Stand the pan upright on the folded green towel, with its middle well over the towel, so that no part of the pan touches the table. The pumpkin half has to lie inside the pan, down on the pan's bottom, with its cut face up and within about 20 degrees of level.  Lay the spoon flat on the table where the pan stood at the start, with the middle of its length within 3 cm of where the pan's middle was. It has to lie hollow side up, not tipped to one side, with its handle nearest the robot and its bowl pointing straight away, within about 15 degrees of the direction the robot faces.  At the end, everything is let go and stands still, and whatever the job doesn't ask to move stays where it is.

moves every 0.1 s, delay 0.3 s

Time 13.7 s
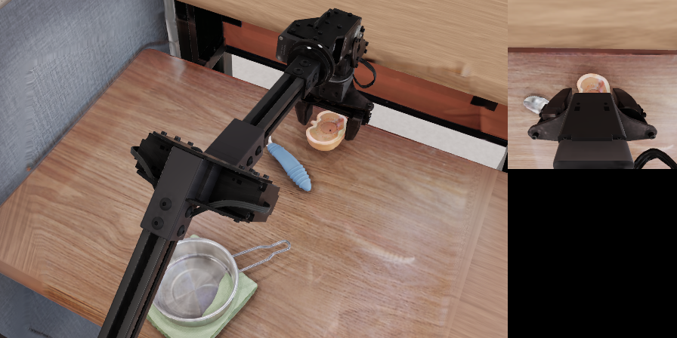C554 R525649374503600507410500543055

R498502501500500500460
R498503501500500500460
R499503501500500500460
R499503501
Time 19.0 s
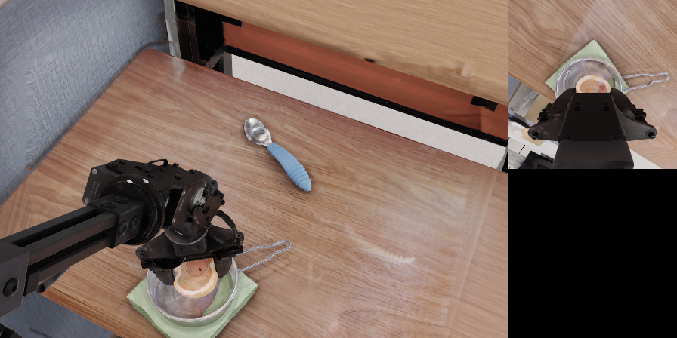C554 R485643320499600507402500482045

R498509500
R498509500
R497506499499499501514
R497503499499499501512
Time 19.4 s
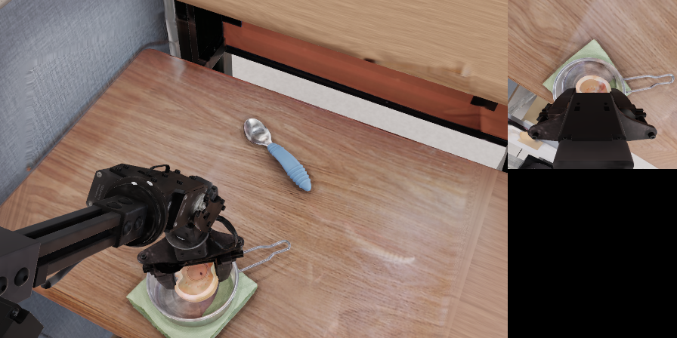C554 R485646320499600507402501482045

R497503500500498501510
R497503500
R498503499
R498502499
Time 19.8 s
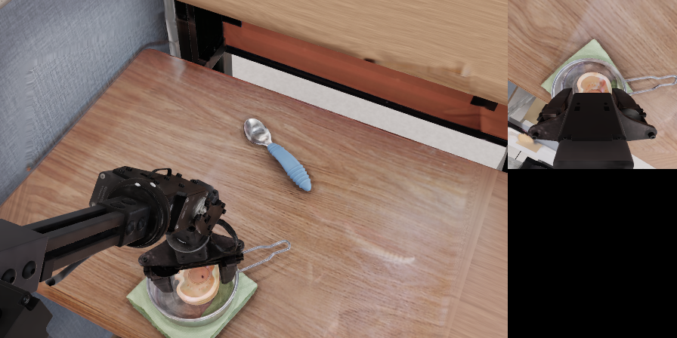C554 R485646320499600507402500482055

hold
hold
hold
hold
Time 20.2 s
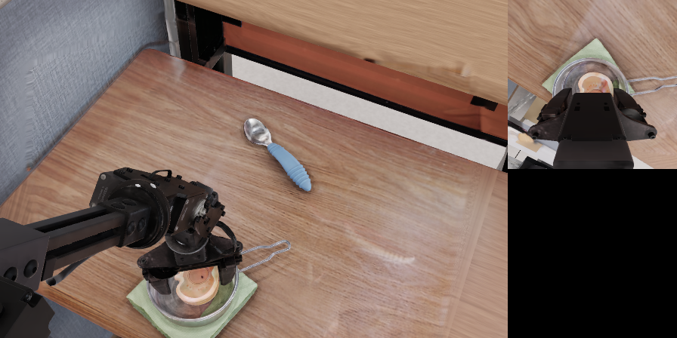C554 R484647320498600507402499481055

hold
R504496502501501499500
R508492504
R507481502500502499500
R505471500
R511474513501498498482
R518482524501496497482
R521491529500494498490
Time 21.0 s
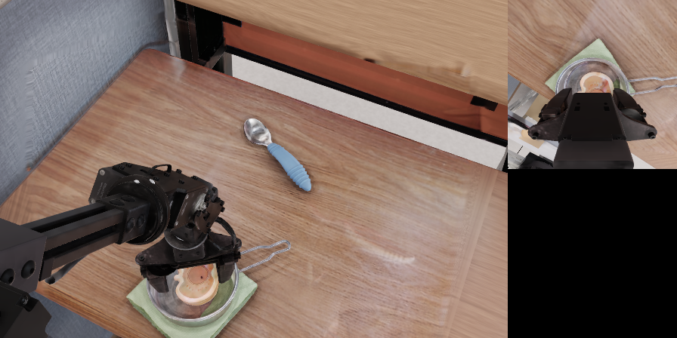C554 R484643320496600505402497480055

R521498528498493499500
R521500529497493499500
R521501529497493499500
R521502528497494499500
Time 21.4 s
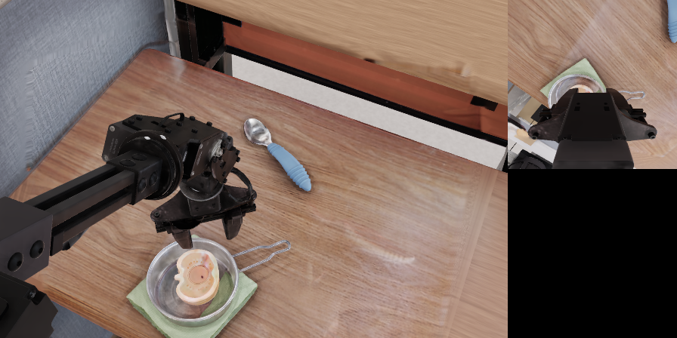C554 R490637331499600508404501472038

R522502528498494499500
R522502528498493499500
R522502528497494499500
R522503528497494499500
